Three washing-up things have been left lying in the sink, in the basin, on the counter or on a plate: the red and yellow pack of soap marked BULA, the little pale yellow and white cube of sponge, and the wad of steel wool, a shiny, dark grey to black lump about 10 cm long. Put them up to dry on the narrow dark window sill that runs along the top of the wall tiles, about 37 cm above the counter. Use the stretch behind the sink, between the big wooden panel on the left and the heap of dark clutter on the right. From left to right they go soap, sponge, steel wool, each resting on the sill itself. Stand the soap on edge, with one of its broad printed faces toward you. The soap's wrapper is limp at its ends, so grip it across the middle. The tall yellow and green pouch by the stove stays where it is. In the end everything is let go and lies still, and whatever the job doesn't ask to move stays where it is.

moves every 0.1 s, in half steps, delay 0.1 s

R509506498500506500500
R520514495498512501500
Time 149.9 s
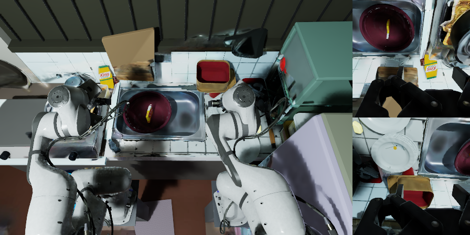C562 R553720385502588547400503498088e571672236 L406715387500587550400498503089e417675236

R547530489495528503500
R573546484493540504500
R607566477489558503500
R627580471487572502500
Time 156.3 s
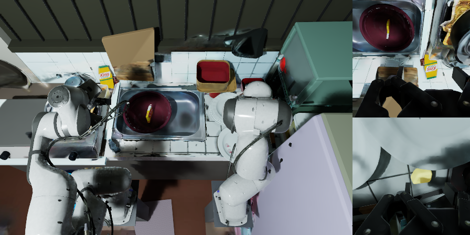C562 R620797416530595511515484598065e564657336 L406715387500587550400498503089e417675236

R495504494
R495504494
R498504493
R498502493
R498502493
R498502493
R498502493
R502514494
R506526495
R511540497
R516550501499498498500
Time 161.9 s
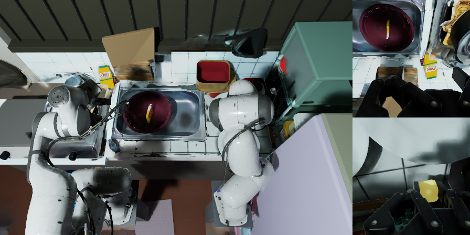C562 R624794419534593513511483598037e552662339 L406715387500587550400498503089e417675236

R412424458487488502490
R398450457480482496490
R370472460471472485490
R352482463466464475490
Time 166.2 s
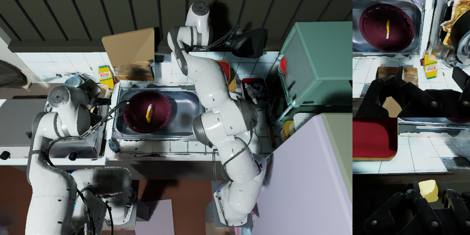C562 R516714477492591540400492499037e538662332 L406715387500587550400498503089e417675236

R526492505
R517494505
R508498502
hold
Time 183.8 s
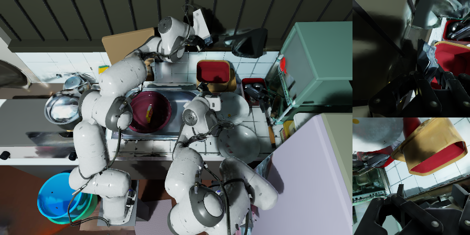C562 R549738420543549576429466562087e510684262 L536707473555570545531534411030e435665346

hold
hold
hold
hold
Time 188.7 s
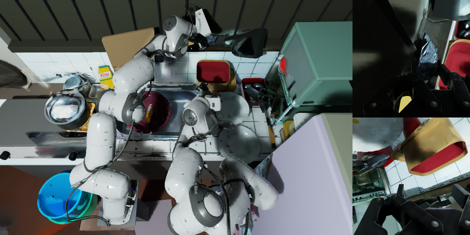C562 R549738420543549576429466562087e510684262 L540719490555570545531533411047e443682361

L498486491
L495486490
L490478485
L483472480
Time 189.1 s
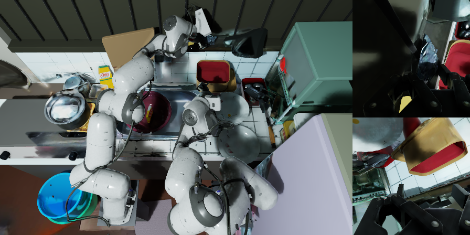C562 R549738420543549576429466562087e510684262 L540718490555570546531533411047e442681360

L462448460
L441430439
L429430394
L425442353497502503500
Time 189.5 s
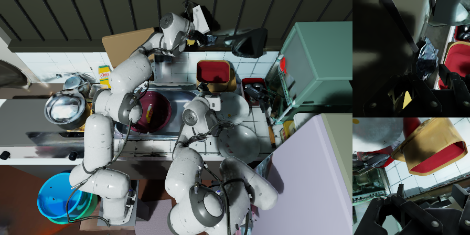C562 R549738420543549576429466562087e510684262 L535709487556569546533533411047e438674355

L408488331502512515500
L391532324509522528500
L370574347515532540500
L358600373520538545500
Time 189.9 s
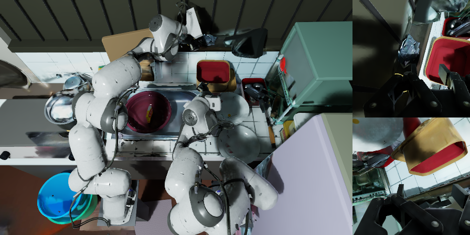C562 R549738420543549576429466562087e510684262 L525707468556571543520539410047e430659339

L354608393523542549500
L359608404525546549500
L366604410528548548500
L372600412528550548500
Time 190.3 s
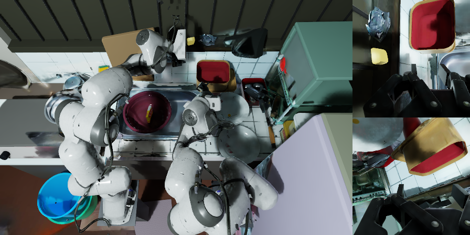C562 R549738420543549576429466562087e510684262 L504723456548578540489551415047e426652326

L373602413528552548500
L375606413527552550500
L377612416527556550500
L378616418527558552500
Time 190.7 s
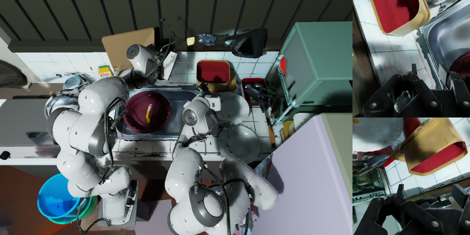C562 R549738420543549576429466562087e510684262 L487739447540583539454555430047e426649318

L384622420525560551500
L389626424523560550500
L399632426519562549500
L406638431517562549500
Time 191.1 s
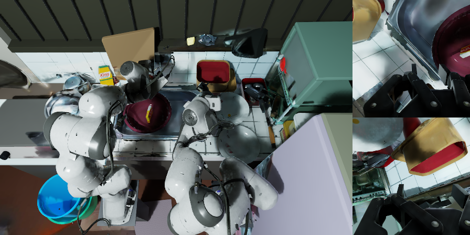C562 R549738420543549576429466562087e510684262 L469759437529587538422545456047e425649316

L417644436515564548500
L425652443513564548500
L434652449512564545500
L441650453510562543500
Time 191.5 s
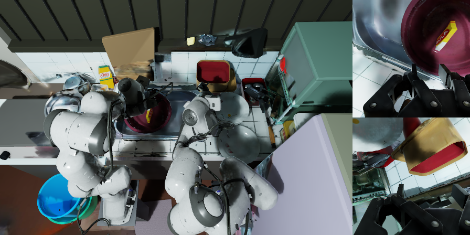C562 R549738420543549576429466562087e510684262 L456780428519591538404525487047e424651322

L449648460509556540500
L457650462508552536500
L475642472505540526500
L489634482503528518500
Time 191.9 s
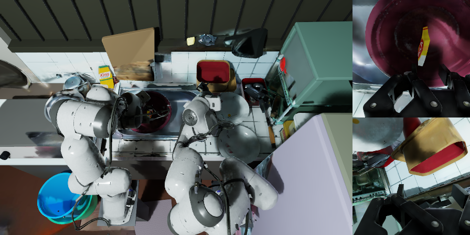C562 R549738420543549576429466562087e510684262 L447801422511592539401506514047e424657336

L500604494502516509500
L506578502499508504500
L510546509
L511522512
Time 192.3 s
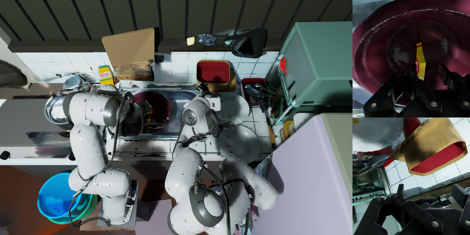C562 R549738420543549576429466562087e510684262 L445814420509592538402502519047e426664347

L511508512
L510502507
L510502503
L506504500
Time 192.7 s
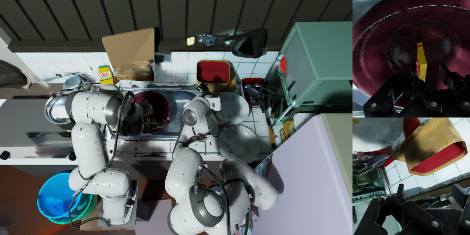C562 R549738420543549576429466562087e510684262 L446815421509592538402502520047e426666350

L506504500
L504504499
L504504499
L505504497
L507504498
L507504498
L507504498
L505504497
L505504497
L504504499
L504504499
L505518504
L507530510
L508546517
L510556522
L512562524
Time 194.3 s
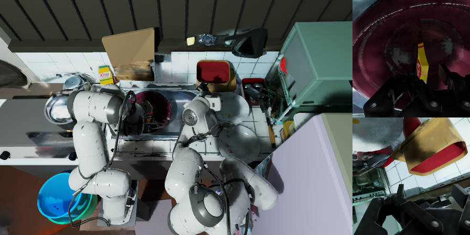C562 R549738420543549576429466562087e510684262 L447819423509592538402502520047e427668353

L511564526
L511562526
L510558528
L509552526
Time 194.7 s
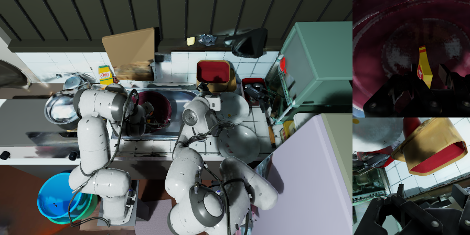C562 R549738420543549576429466562087e510684262 L448827425509592537402502520047e428675359

L510546524
L509538519
L509530517
L507522512
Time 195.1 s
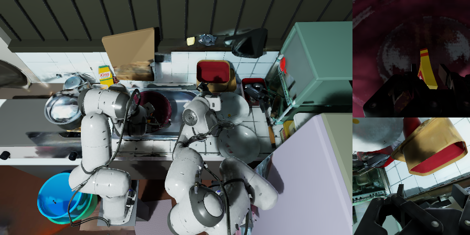C562 R549738420543549576429466562087e510684262 L448833428509592537402502520047e428680363

L508514509
L507508506
L505504504
L505504504502502499460
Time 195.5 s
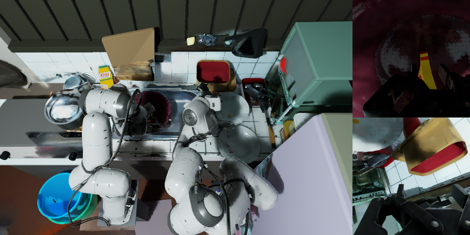C562 R549738420543549576429466562087e510684262 L448834429509592537402502520047e429682364

L505502504502502499460
L506504502501502498460
L504504499500500500466
L504504499500500500467
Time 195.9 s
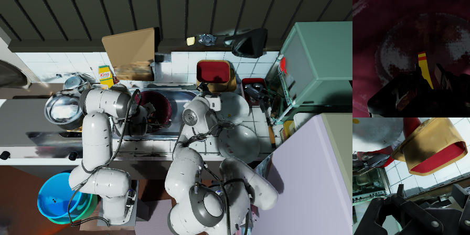C562 R549738420543549576429466562087e510684262 L448834429510592538402502520033e429682364

L504504499500500500467
L504504499498500499467
L504504499
L504504499
L504504499
L504504499
L504504499
L502504499
L502504499
L503504497
L503504497
L503504497
L503504497
L503504497
L503504497
L503504497
L501504496
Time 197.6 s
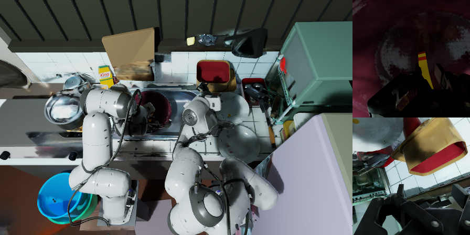C562 R549738420543549576429466562087e510684262 L449834430510592538402502521033e429682364

L501504496
L501504496
L501492496
L501480496
L502446494
L500414492
L502364492499494498490
L503322490497488497490
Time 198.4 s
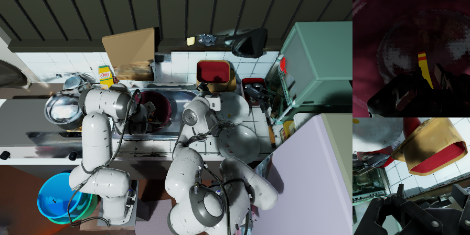C562 R549738420543549576429466562087e510684262 L450830430510593536402502521033e430677360

L505306489489474495490
L510304488483462493490
L518318489478450489490
L528334490475442486490
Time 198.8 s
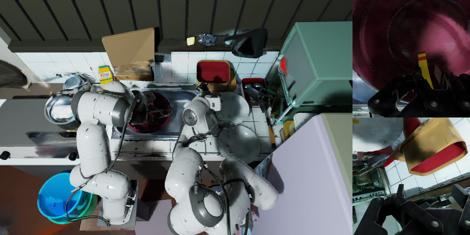C562 R549738420543549576429466562087e510684262 L451806432507595529400505507032e432663344

L534352498469432485490
L531362509467428484490
L527368521465426485490
L526370526465424485490
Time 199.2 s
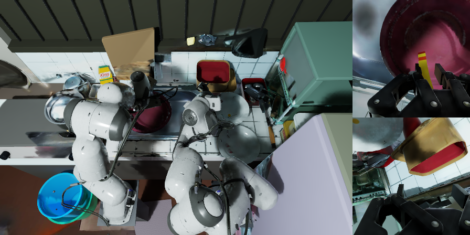C562 R549738420543549576429466562087e510684262 L458787432507599513405510472032e433655331

L527372529464424487490
L531374530462426487490
R487500500502498501500 L539374530463426485490
R477498501504498501500 L544376534463424483490
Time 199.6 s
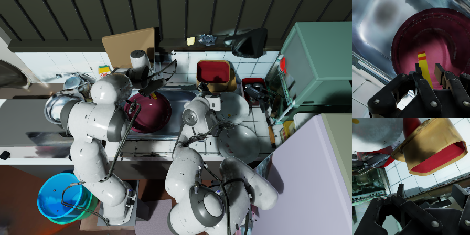C562 R549738420543549576429466561087e510684262 L463768434511599495422505438032e432655331

R444494505512492503500 L549382539463424483490
R415492504517490505500 L552386544463424485490
R376488505526484510500 L557390546461424484490
R349484503533482510500 L563390548461424484490
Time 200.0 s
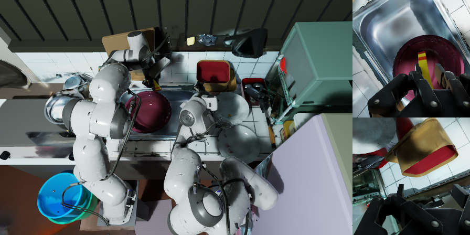C562 R539737422537546580426462556087e509686261 L471751436522596481451495413032e433657334

R334478503538480511500e467598455 L580392547463426485490
R329474502540480512500 L595394545465428485490
R332470505543480511500 L603410539470440487490
R334468505543482511500 L605426533476450489490
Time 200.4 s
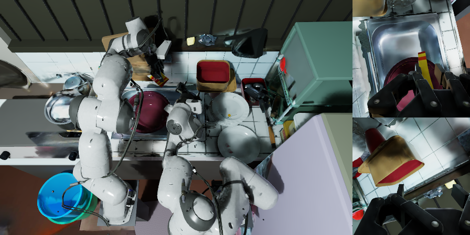C562 R513735423524536590423450540087e506695257 L484736439537589474483479404032e436661340

R354470507541484510500 L583448529481464492490
R374472511537486509500 L562462524487472494490
R411478513531490507500 L533474522493482494490
R438480513526494505500 L515480521497488495490
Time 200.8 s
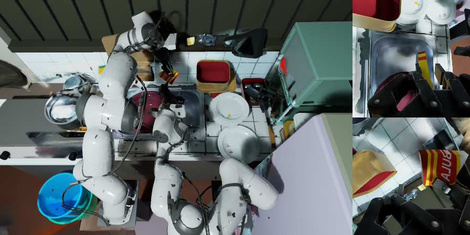C562 R492733423515524596422443526087e503707255 L495732440542586471496471405032e438664343

R466484511519496506500 L505482520499490496490
R484486506515498505500 L501480519502492494490
R491490502511498505500 L501480519502494494490
R496492501509498505500 L499482516502494494490
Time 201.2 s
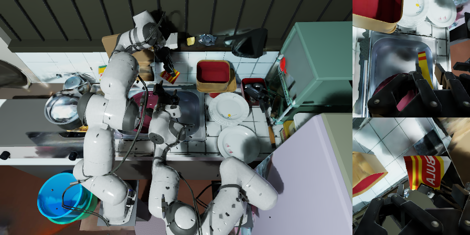C562 R488732425514519597422442523087e501713255 L496732441542586471497470405032e439664344

R494494498508498507500 L499482516502494494490
R494494498508498507500 L499482516502494494490
R494494498508498507500 L499482516502494494490
R494494498509498505500 L499482516502494494490
R494494498509498505500 L497484516502494494490
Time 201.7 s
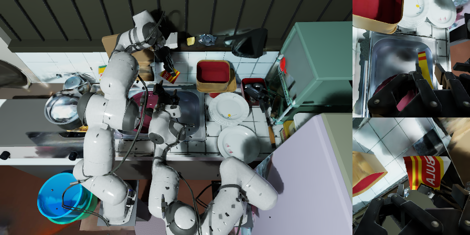C562 R488731425514519597422441522087e501713255 L496730441543586472498470405032e439664344

R496496499507498504500 L499490512
R498496499505500504500 L500496506
R498496499505500504500 L503500503
R498496499505500504500 L506500502
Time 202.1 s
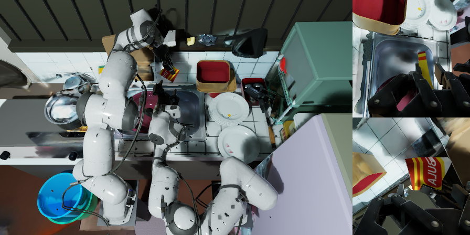C562 R488731425513518597423440521087e500714255 L495729443545585473499470405032e438664344

R498496499505500504500 L504500501
R498496499 L504500501
R498496499
hold
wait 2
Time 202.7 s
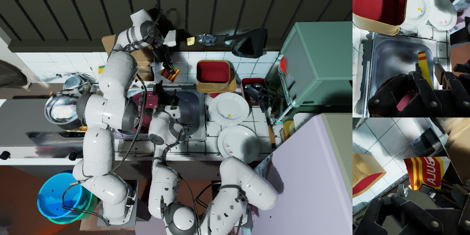C562 R487731425513516598424439521087e500715255 L495729442545585473499470405032e438664344

hold
hold
hold
hold
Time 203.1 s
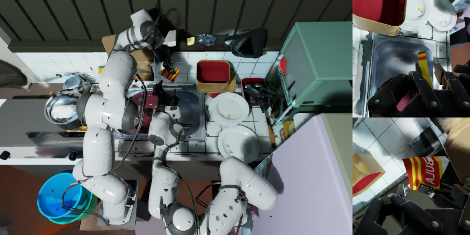C562 R487731425513515598423439520087e500716255 L495729443545585473499470405032e438664344

hold
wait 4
R500502515
R498504529499498498500
R497508545
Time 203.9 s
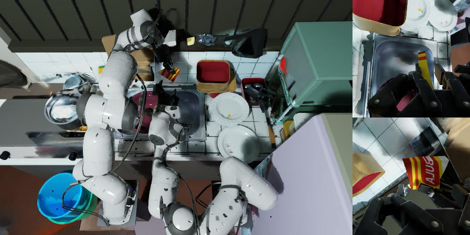C562 R487730426513515598423439520087e499717257 L495729443545585473499471404032e438664344

R494512555
R495514561495498496500
R493514560495498496500
R491514558493498494500
